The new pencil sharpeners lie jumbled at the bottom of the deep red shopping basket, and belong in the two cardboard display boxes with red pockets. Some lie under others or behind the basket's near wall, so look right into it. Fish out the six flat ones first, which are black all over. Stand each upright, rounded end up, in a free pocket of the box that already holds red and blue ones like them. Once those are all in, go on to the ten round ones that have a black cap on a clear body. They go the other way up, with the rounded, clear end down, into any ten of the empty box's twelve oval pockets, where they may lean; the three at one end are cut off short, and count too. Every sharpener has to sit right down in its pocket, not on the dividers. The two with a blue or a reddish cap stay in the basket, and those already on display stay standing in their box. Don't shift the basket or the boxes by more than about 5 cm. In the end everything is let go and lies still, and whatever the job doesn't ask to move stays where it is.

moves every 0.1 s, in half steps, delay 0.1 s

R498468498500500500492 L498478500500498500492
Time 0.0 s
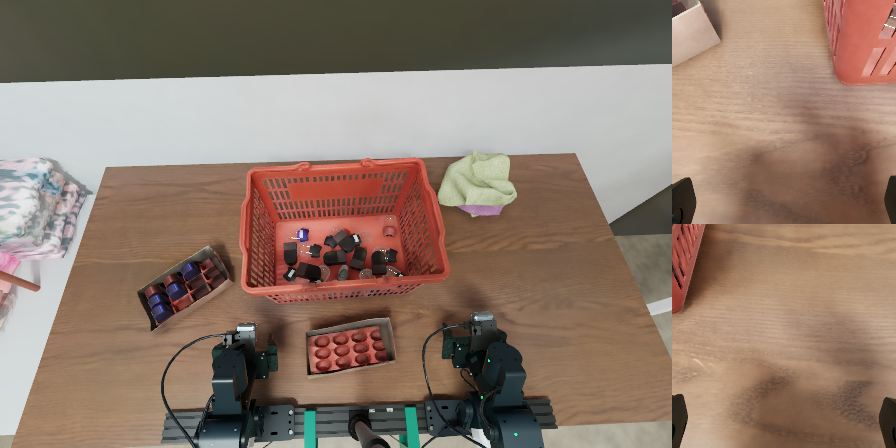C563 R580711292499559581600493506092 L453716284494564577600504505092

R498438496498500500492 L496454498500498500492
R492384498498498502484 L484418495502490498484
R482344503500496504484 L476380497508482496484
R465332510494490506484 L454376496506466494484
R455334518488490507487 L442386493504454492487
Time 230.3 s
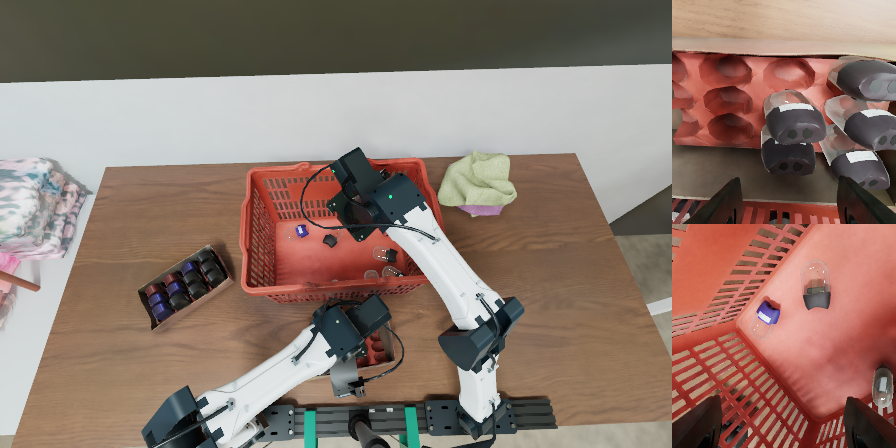C563 R505679343477591534571540442059 L506699278510599509405513471060

R475630513500470452500 L491384522511422440512
R481614513502472456500 L489390522505420438500
R485600515502476462500 L489394526503420434500
R483590519503476468500 L493394530503422432500
R483582527505480476500 L488398534501424430500
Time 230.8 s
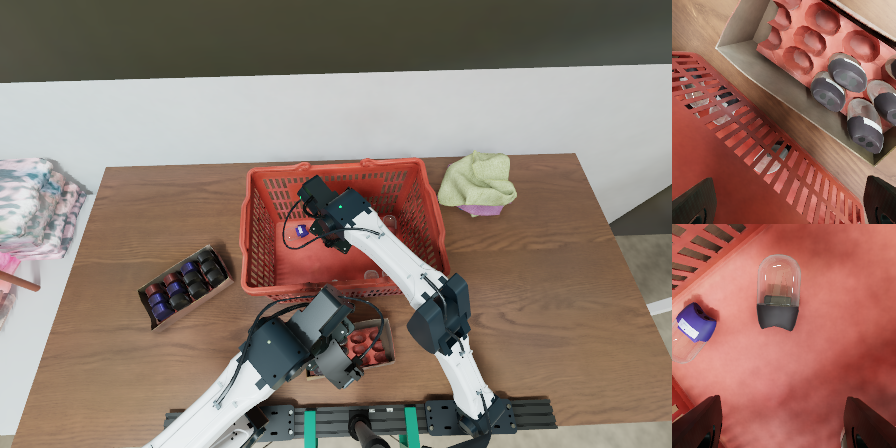C563 R501703345495596528586518452059 L503682282534590527436543437072

R484578533507484482500 L484402535497424430500
R491562530507488486500 L482408539495426428500
R495548524506492490500 L480414541493428426500
R497522518506494494500 L478420545492432424500
R502508510504496494500 L474430547490436423500
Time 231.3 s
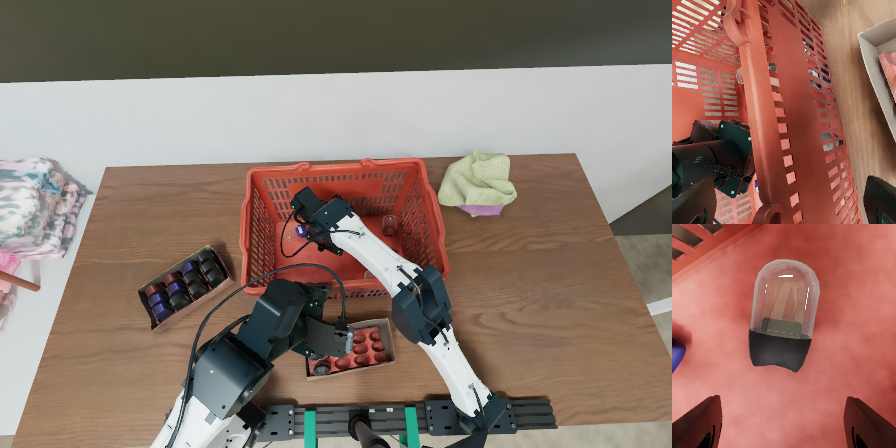C563 R498718350500596529590512458059 L499664292552567553497563423072

R504508504502496494500 L476440545489446427500
R504508504502496494500 L478448541489454431500
R504508504502496494500 L483460529491466444500
R504508502502498494500 L487470519490476453500
R504508502 L492482508493486470500
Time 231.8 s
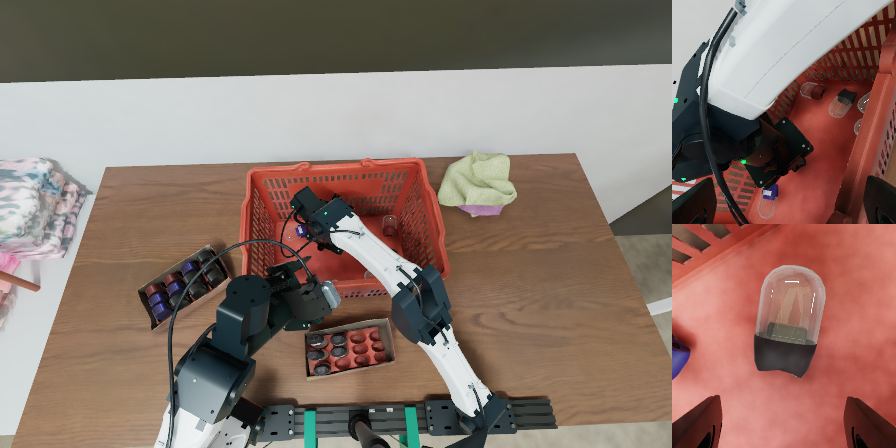C563 R498718350501595530591512460059 L495653302555545571547553430072

R502506500 L496488500495492482500
R500504500 L498490498498496490500
L496490498500498494500
L496488498
L496488498
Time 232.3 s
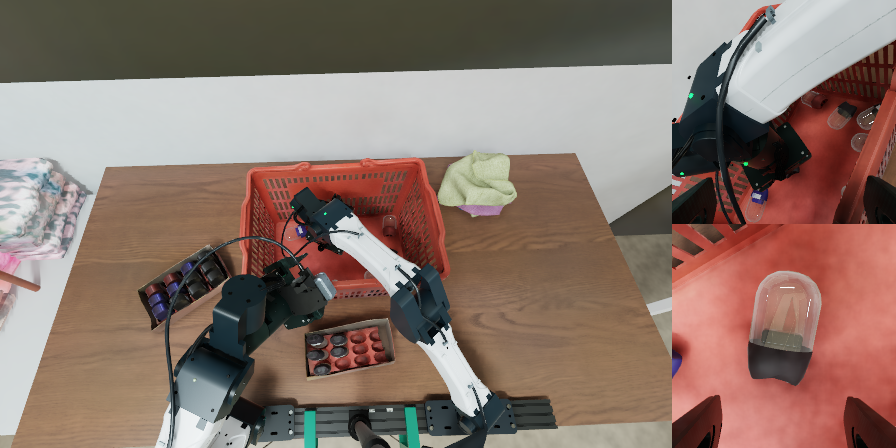C563 R499719351502595530591510460059 L494652303555542572555546430072

L496490498
L498492498
L500494500
L500496502
hold
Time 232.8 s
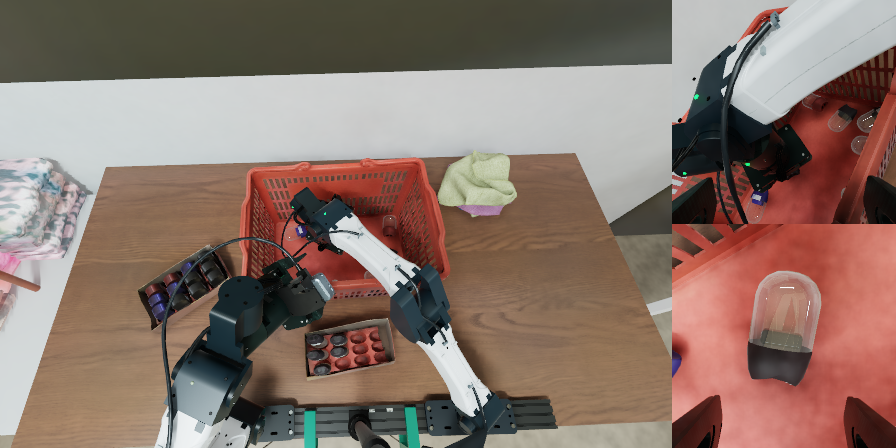C563 R499719351503595530591510460059 L494651303556541572556546431072

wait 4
R496500508502492500500
R491502516506484498500
R493514522508486494500
R499526522508492492500
R505546520507498488500
R509556518505500486500
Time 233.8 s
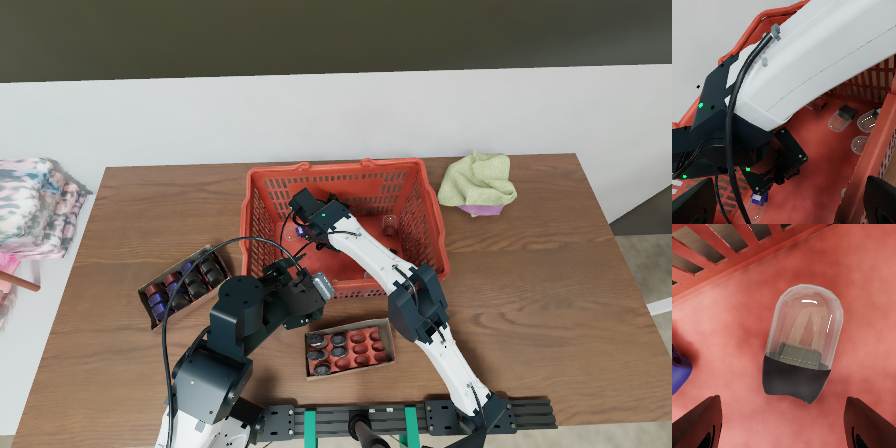C563 R497721354502594534593511466059 L494651303556541572556546431072

R511552513501500488500
R510540508500500490500
R504514508
R500498510
R498494510
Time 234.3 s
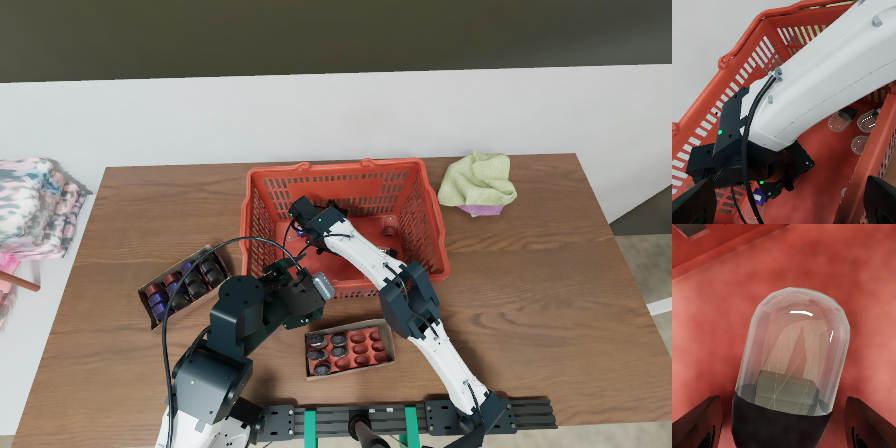C563 R499731355508594534594504466059 L494651303556541572556546431072

R500496508
R500500504
R502500504
R500500504502500500495
R500500502502500500495
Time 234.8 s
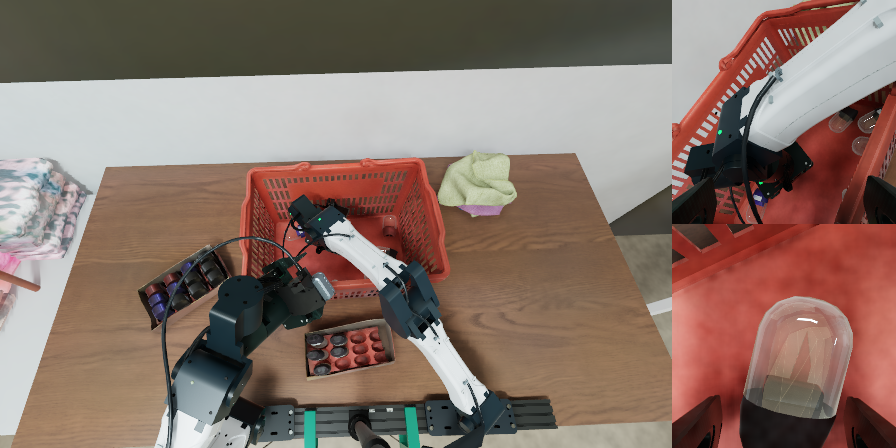C563 R498730355508593535594505466058 L494651303556541572556546431072

R502500500500500500490
R502502498500500500490
R502502498498500500490
R504502496498500500490
R504502496498500500490
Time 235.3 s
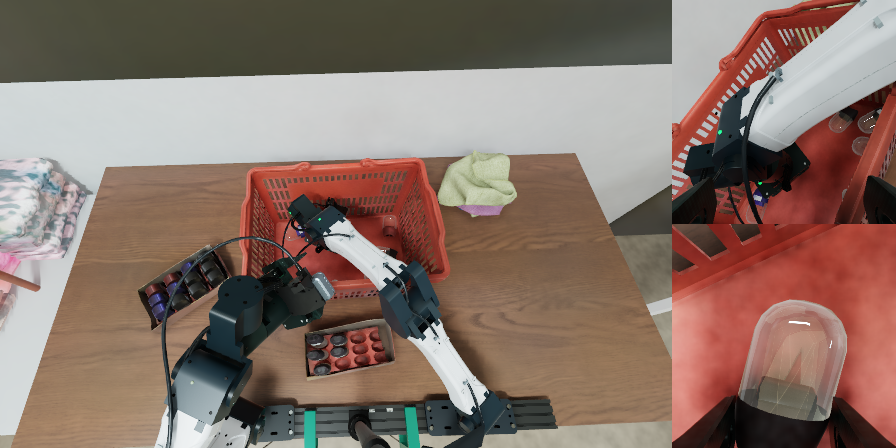C563 R498730356507593536594506466044 L494651303556541572556546431072

R504502496498500500490
R504502496498500500495
R504502496498500500495
R504502496498500500495
R504502496498500500505
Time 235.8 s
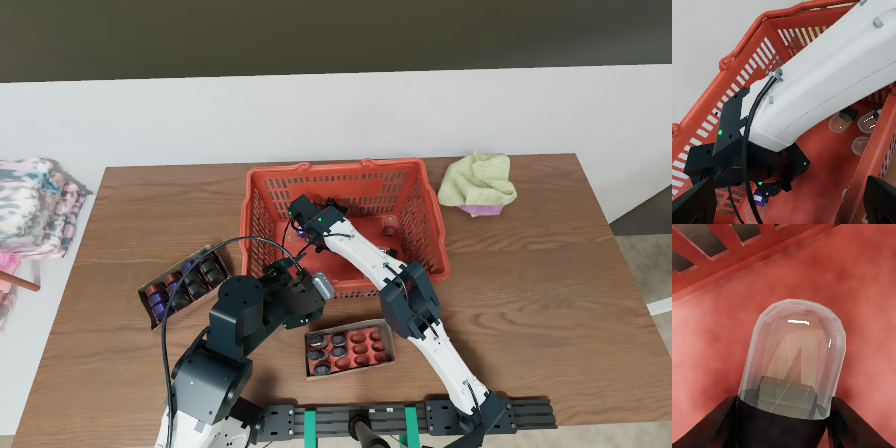C563 R498730356507593536594506466043 L494651303556541572556546431072

R504502496
R504502496
R504502496
R502502496
hold
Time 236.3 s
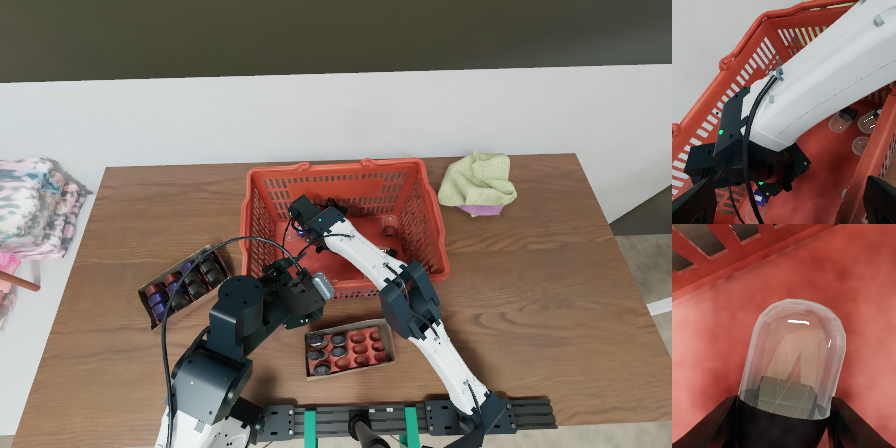C563 R498730356507593536594506466043 L494651303556541572556546431072

hold
R512478495500502496500
R522454491500502492500
R535436480502528496500
R537418482510552502500
R541420482522580509500
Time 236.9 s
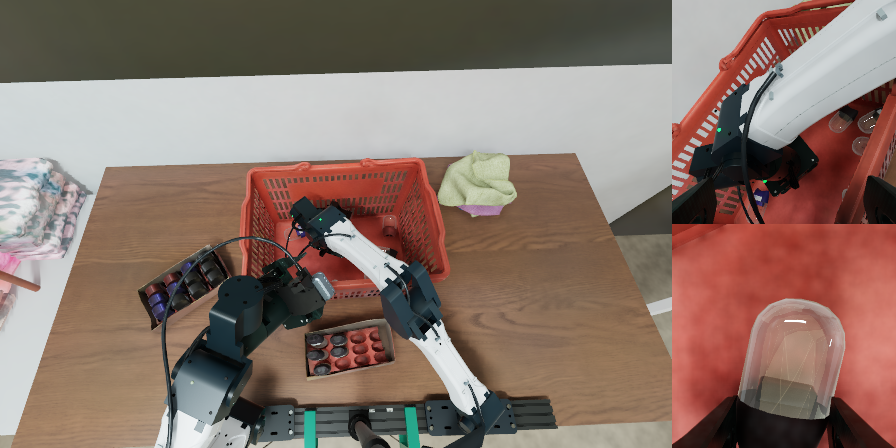C563 R504729350516595528592496462043 L494651303556541572556546431072

R539424484534596512500
R537446484537596512500
R533472483538588510500
R516492493532562505500
R502500504526540505500
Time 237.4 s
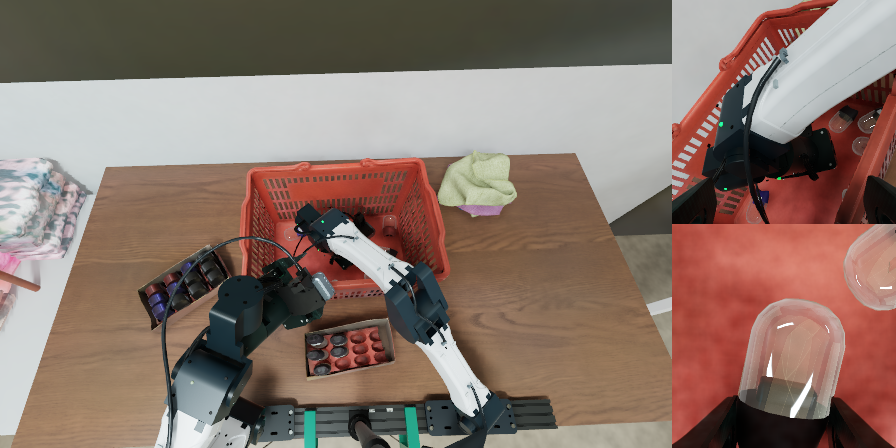C563 R514727343531592523562499422043 L494651303556541572556546431072

R489496516522522505500
R489502518518512503500
R489498516514508501500
R489496514512504501500
R489494512510504500500
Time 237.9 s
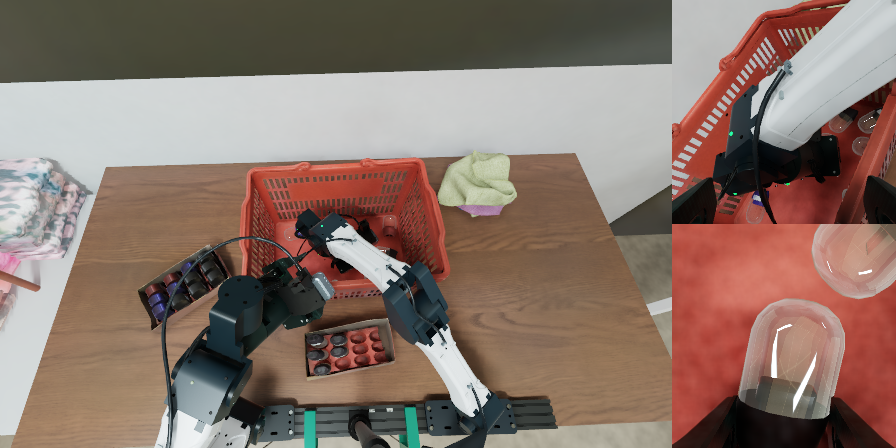C563 R515729343533591525551504414043 L494651303556541572556546431072

R491494512510502500500
R489494512510502500514
R489494512510502498510
R492494510508502498500
R492496510506500500500
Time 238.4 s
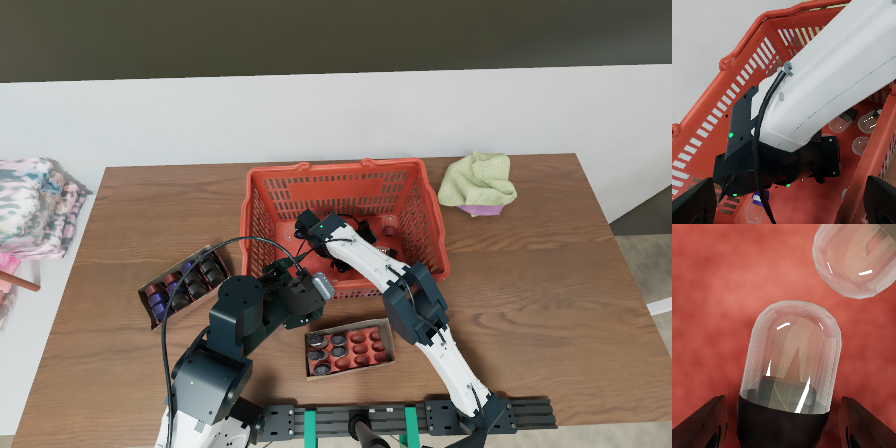C563 R515729343534590526551506414054 L494651303556541572556546431072

R494496510
R496496508
R496498506
R498500504
hold
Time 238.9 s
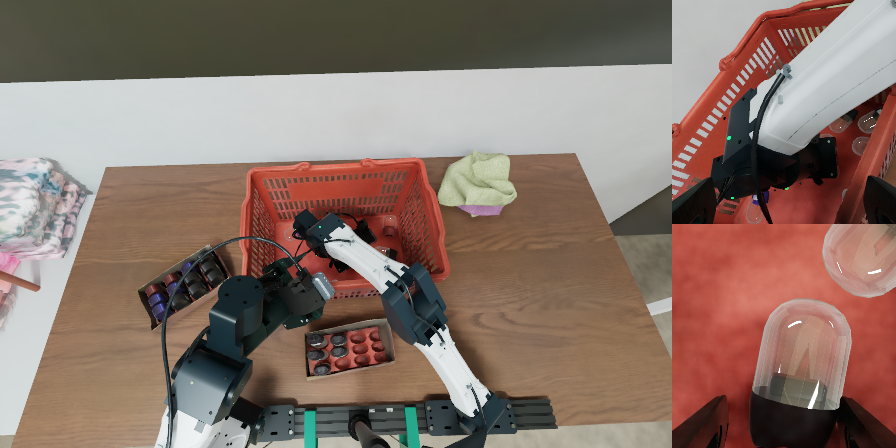C563 R514728344534590528551508414053 L494651303556541572556546431072

R496494498500500502500
R494488496498500506500
R490476492498498510500
R485462487495498516500
R481436481493500516500
R479410477493500518500
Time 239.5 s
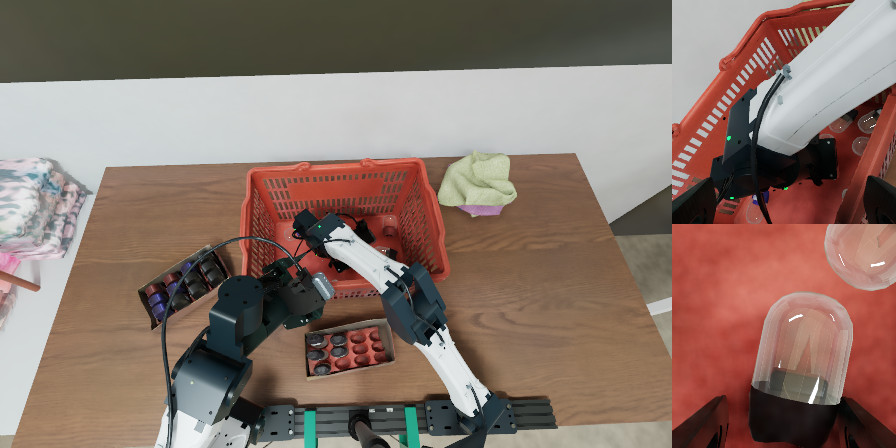C563 R514728343533591526551507414053 L494651303556541572556546431072

R502406498486512537500
R528420511475522557500
R547436518469526565500
R559448525469526565500
R534476506476516553500
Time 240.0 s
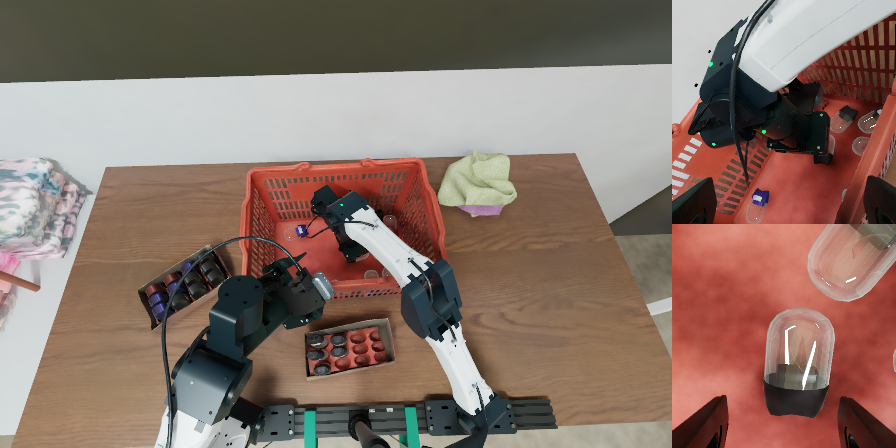C563 R519719347513598513537507408053 L494651303556541572556546431072

R508498490482506541500
R487498477487498527500
R487484475491494520500
R493472486497496514500
R497472488499496512500
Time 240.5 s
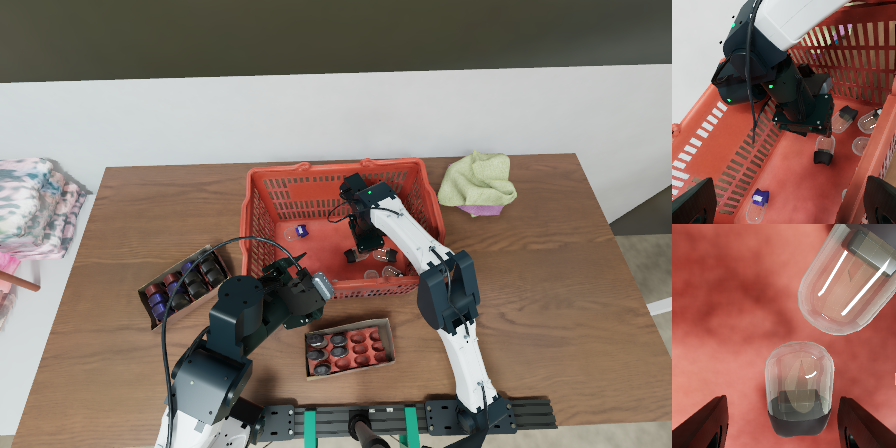C563 R522722348497600503530504405053 L494651303556541572556546431072

R498470490500498510500
R501470488500498508500
R498472492502498506500
R500482494
R502496496
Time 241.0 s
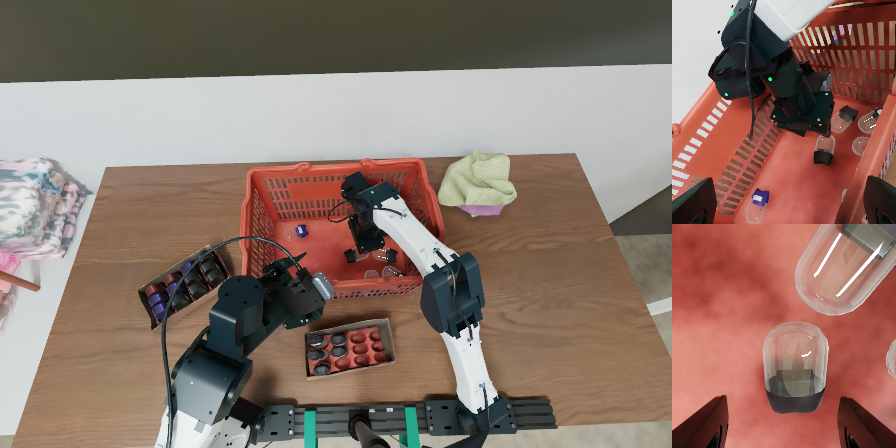C563 R521718347493600504531506405053 L494651303556541572556546431072

R502504496
R504506498
R502504500
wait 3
R508522504498502496500
R512544505496504490500
R514566503491504488500
R512586501489504487500
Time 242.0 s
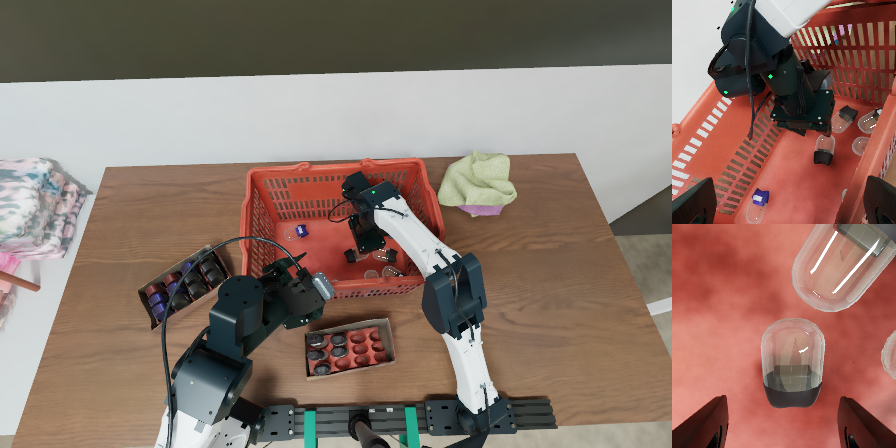C563 R521718346493600504531506405053 L494651303556541572556546431072

R510588498487502487500
R510572498490502490500
R510548500494502492500
R508536502496502494500
R508534500496502494500
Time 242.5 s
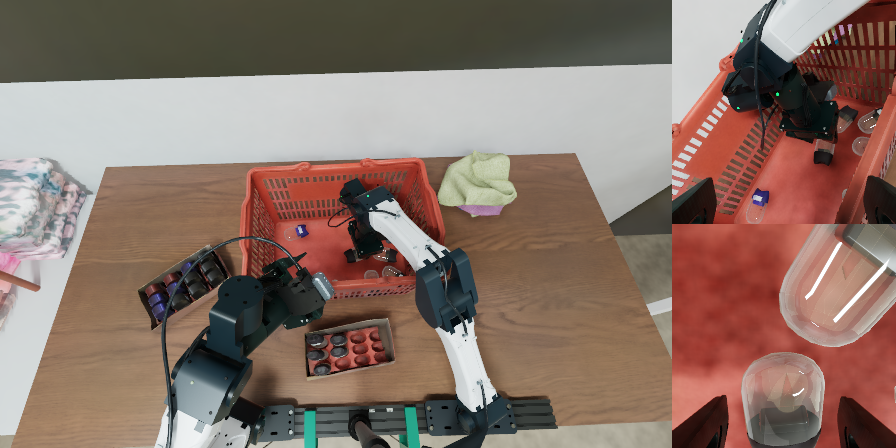C563 R522727346496600499531500405053 L494651303556541572556546431072

R508532500496502494500
R508532502496502494500
R508532502496502494500
R506528502498502494495
R504514504500502496495
R502502504502502498490
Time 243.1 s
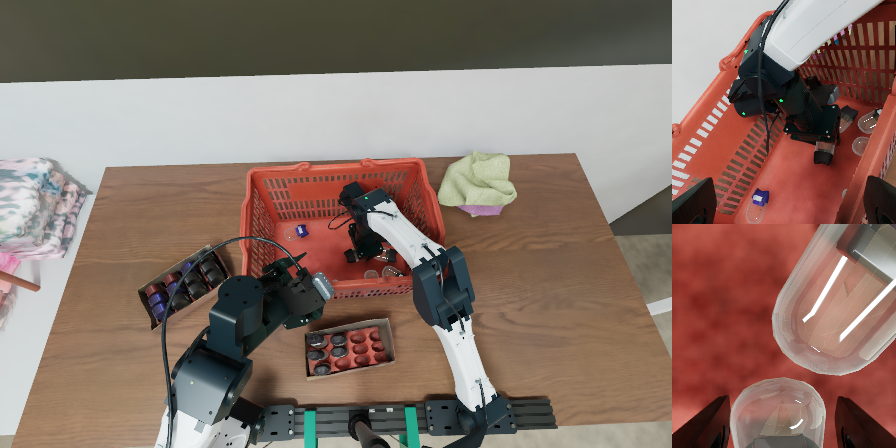C563 R523731345498600497531497405050 L494651303556541572556546431072

R500500502500502500490
R498500500500502500490
R498500500500500500490
R498500500500500500490
R498500500500500500495
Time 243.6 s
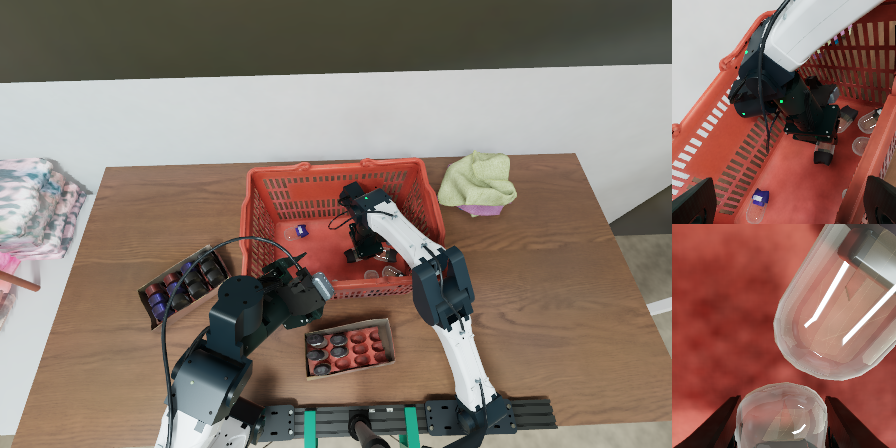C563 R523731346499600497530498405040 L494651303556541572556546431072

R498500500500500500495
R498500500500500500495
R498500500500500500505
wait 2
R498470500500498502500 L526492509504512508516
R498440498 L551484520509522516516
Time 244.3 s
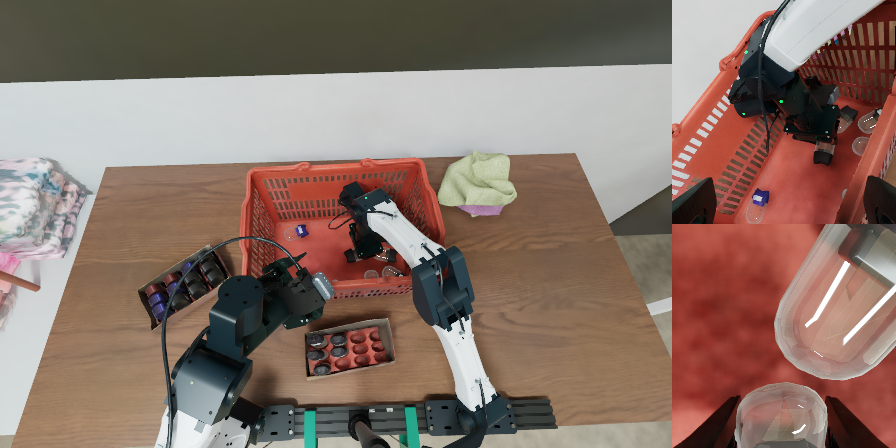C563 R523731346499600497530498405040 L494651303556541572556546431076

R490392490503492514500 L559492531509520514508
R481360483507486524500 L556516537507514512500
R470326467510476541500 L533522524502506508500
R460296464517470555500 L516514507502502506500
R460286454521466563500 L506510498
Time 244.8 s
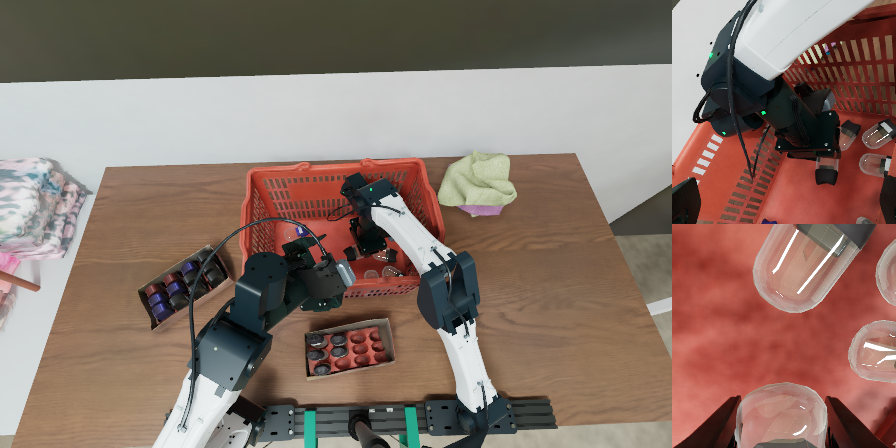C563 R521715342492600495535498406040 L503650310560541568547551428087

R465298440519462565500 L506508498
R475316427519462565500 L506508498
R482328419517460565500 L506508496
R480340415517464561500 L504508498
R476348415517468557500 L502508500
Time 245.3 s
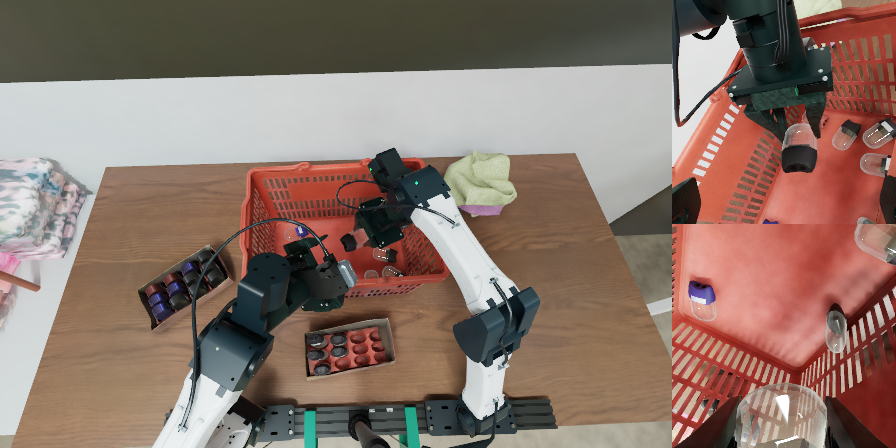C563 R517677333453588505547529417040 L503650309560541568546552428087

R470384419512476543500 L500508500
R467414430509482530500 L500508500
R476448451505488520500 L502508500
R482468461501490514500 L502508498
R489474467502492510500 L500508498
